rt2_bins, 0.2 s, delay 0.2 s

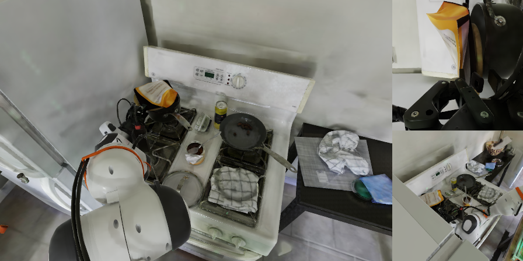R 707 400 137, 100 -5 -8, -8 0 -100, 42. Camera 152 -8 816, 59 18 -79, 29 -96 0

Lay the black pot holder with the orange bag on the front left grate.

0 128 128 128 128 128 128 132
